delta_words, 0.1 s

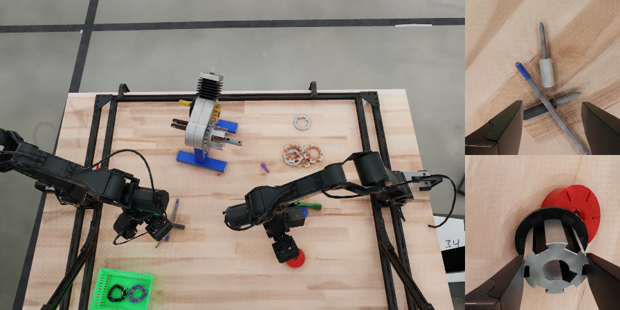R 117 1004 133, 30 87 -39, 26 -47 -84, 40. L -247 982 190, 23 95 -22, -70 32 64, 38. Camera 1053, -2 92 38, 100 3 0

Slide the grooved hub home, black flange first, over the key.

R left 1 up 29 away 7 tipnear 1 ccw 6 tipleft 6 close 11 L right 0 open 1
